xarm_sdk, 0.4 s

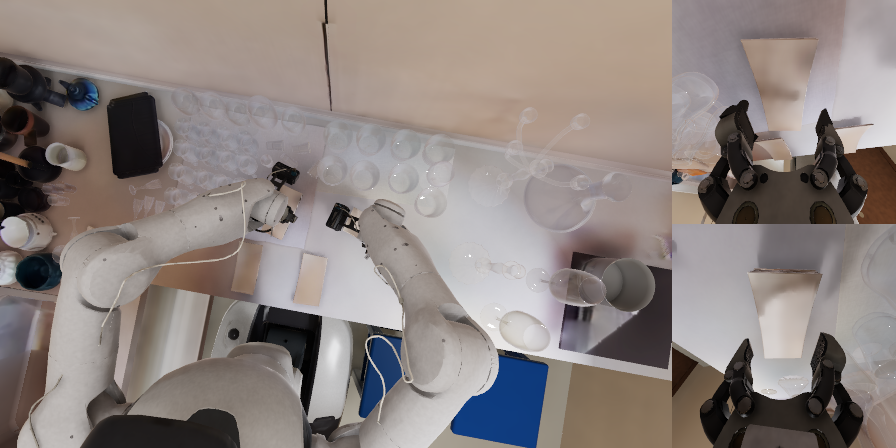R 438 -227 66, 0 0 -100, 97 -24 0, 85. L 440 41 51, 0 -1 -100, -25 -97 1, 85. Camera 390 -136 1071, 5 1 -100, 18 -98 0
right.set_servo_cartesian([438.5, -227.0, 65.7, 180.0, 0.2, 76.0])
right.set_gripper_position(601)
left.set_servo_cartesian([440.1, 40.9, 50.5, 179.7, 0.0, -14.6])
left.set_gripper_position(600)

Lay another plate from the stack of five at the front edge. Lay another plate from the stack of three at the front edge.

right.set_servo_cartesian([437.7, -227.6, 58.3, 180.1, 0.2, 75.6])
right.set_gripper_position(609)
left.set_servo_cartesian([443.4, 42.3, 42.3, 179.7, -0.2, -14.3])
left.set_gripper_position(602)
